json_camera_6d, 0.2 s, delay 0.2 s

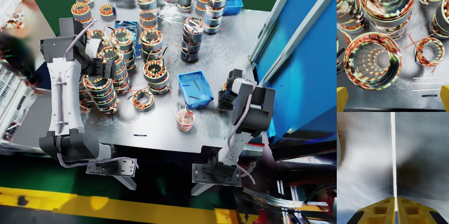R 275 -31 997, -5 33 94, -6 94 -33, 1. L -264 -152 715, 1 1 100, 100 7 -1, 94. Camera 878, 2 -48 -88
{"right": {"position": [0.275, -0.031, 0.997], "rotation": [0.997, 0.070, 0.028, -0.057, 0.943, -0.328], "gripper": 0.001}, "left": {"position": [-0.264, -0.152, 0.715], "rotation": [0.073, -0.997, 0.010, 0.997, 0.073, -0.008], "gripper": 0.094}}

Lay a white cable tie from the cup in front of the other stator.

{"right": {"position": [0.274, -0.031, 0.997], "rotation": [0.997, 0.064, 0.031, -0.050, 0.943, -0.328], "gripper": 0.014}, "left": {"position": [-0.264, -0.152, 0.715], "rotation": [0.073, -0.997, 0.009, 0.997, 0.073, -0.008], "gripper": 0.094}}
